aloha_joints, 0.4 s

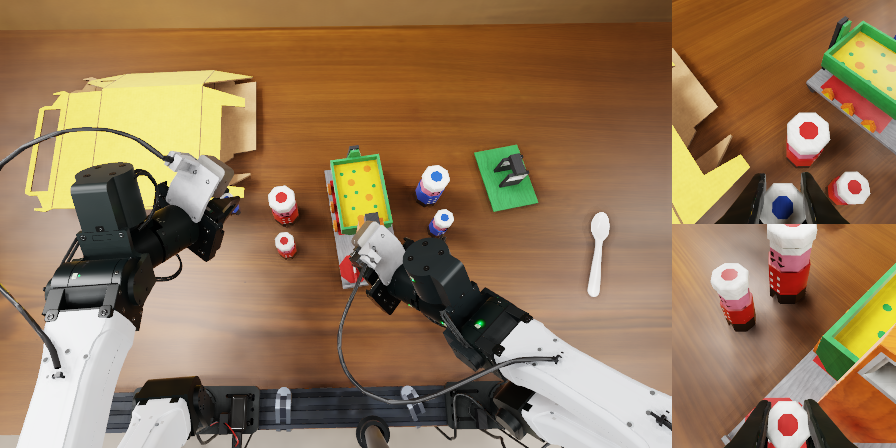R joints 42 67 22 8 -6 -8, 227 -15 103, 51 61 -60, 78 -63 3, 19. L joints 5 60 43 -29 31 28, 294 179 194, 62 -48 -62, -61 -79 0, 19. Camera 61 29 791, 31 -1 -95, -2 -100 0
[0.084, 1.053, 0.749, -0.502, 0.537, 0.491, 0.20, 0.729, 1.168, 0.384, 0.142, -0.105, -0.132, 0.20]

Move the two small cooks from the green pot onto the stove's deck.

[0.084, 1.053, 0.749, -0.502, 0.536, 0.491, 0.07, 0.726, 1.202, 0.368, 0.175, -0.128, -0.128, 0.06]
